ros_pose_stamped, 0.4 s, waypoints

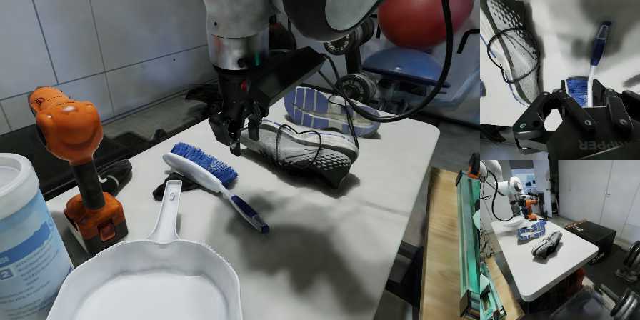R 538 311 131, 1 -20 -98, 19 96 -19, 51. Camera 303 758 423, 40 -73 -55, -87 -50 4
pose: {position: {x: 0.5381, y: 0.3114, z: 0.1312}, orientation: {x: 0.094, y: 0.991, z: -0.099, w: 0.016}}
gripper: {position: 0.0512}

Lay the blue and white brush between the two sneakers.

pose: {position: {x: 0.5599, y: 0.3422, z: 0.1113}, orientation: {x: 0.107, y: 0.994, z: 0.000, w: 0.000}}
gripper: {position: 0.0397}
